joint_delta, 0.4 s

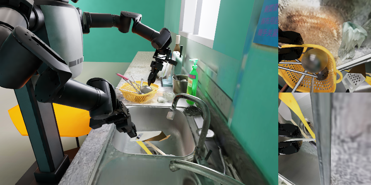R joints -66 -56 108 -106 66 -11 19, 387 -113 119, 31 49 -82, -20 87 45, 5. L joints 86 144 62 -58 64 68 -63, 442 298 235, -33 -30 -89, -48 -76 44, 2. Camera 469 -787 625, -9 92 -38, 100 9 0

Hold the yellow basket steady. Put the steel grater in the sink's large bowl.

R499501500501496495507539 L500500500500500500499540
